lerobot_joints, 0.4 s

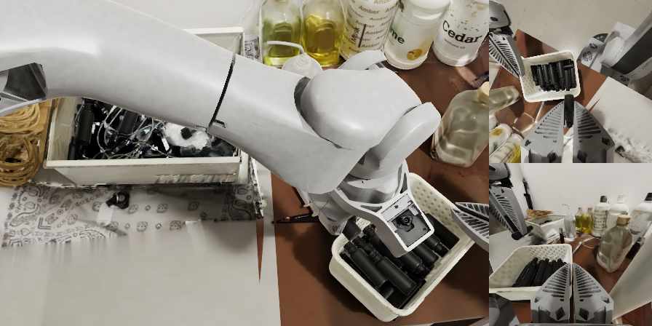R joints -105 -30 42 -115 26 -11 57, 332 -361 100, 67 53 -52, 59 -80 -6, 5. L joints -50 0 105 -111 -21 46 -60, 320 -171 160, 7 -9 -99, -48 87 -11, 20. Camera 67 -3 894, 44 -5 -90, -11 -99 0
{"right_j1.pos": -104.9, "right_j2.pos": -29.8, "right_j3.pos": 42.0, "right_j4.pos": -114.6, "right_j5.pos": 26.5, "right_j6.pos": -10.8, "right_j7.pos": 56.6, "right_grip.pos": 4, "left_j1.pos": -49.8, "left_j2.pos": -0.5, "left_j3.pos": 104.7, "left_j4.pos": -110.8, "left_j5.pos": -20.8, "left_j6.pos": 46.1, "left_j7.pos": -59.7, "left_grip.pos": 16}

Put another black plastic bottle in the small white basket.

{"right_j1.pos": -105.0, "right_j2.pos": -29.9, "right_j3.pos": 41.9, "right_j4.pos": -114.6, "right_j5.pos": 26.3, "right_j6.pos": -11.0, "right_j7.pos": 56.5, "right_grip.pos": 1, "left_j1.pos": -41.9, "left_j2.pos": -20.1, "left_j3.pos": 101.6, "left_j4.pos": -96.3, "left_j5.pos": -23.5, "left_j6.pos": 60.8, "left_j7.pos": -55.9, "left_grip.pos": 7}
